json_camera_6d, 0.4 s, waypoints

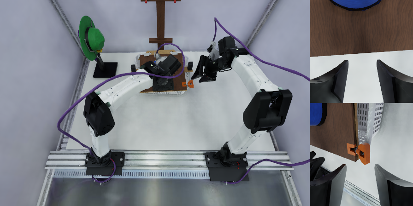R 223 -130 811, -48 6 87, 86 23 46, 50. L 45 -80 807, 10 -10 99, 99 -6 -11, 50. Camera 842, -4 -47 -88
{"right": {"position": [0.223, -0.130, 0.811], "rotation": [0.168, -0.972, 0.165, 0.860, 0.226, 0.458], "gripper": 0.050}, "left": {"position": [0.045, -0.080, 0.807], "rotation": [-0.072, -0.993, -0.090, 0.992, -0.062, -0.108], "gripper": 0.050}}

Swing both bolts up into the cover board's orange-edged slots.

{"right": {"position": [0.219, -0.134, 0.809], "rotation": [0.178, -0.965, 0.194, 0.839, 0.252, 0.483], "gripper": 0.050}, "left": {"position": [-0.066, -0.110, 0.771], "rotation": [-0.156, -0.980, 0.127, 0.858, -0.198, -0.474], "gripper": 0.050}}
